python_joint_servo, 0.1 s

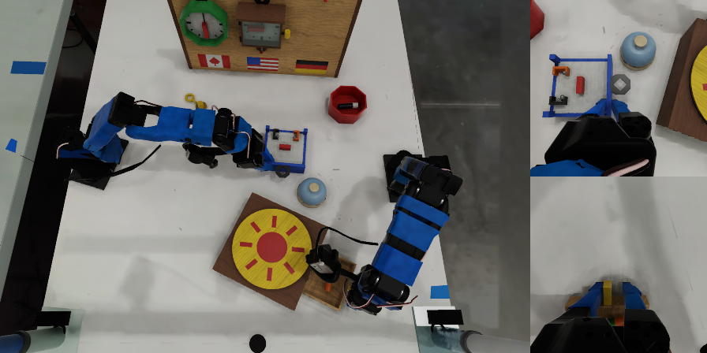R joints -62 32 -18 74 5, -238 -201 20, -4 2 -100, -93 36 4, 19. L joints -13 44 -37 52 -89, -10 -35 37, 0 -51 -86, -100 3 -1, 6. Camera -258 -45 623, 37 2 -93, 7 -100 0
right.servo_j([-1.076, 0.555, -0.315, 1.289, 0.093])
right.gripper.move(0.019)
left.servo_j([-0.227, 0.768, -0.642, 0.908, -1.549])
left.gripper.move(0.006)

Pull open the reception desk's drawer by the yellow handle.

right.gripper.move(0.022)
left.servo_j([-0.233, 0.772, -0.646, 0.935, -1.549])
left.gripper.move(0.000)
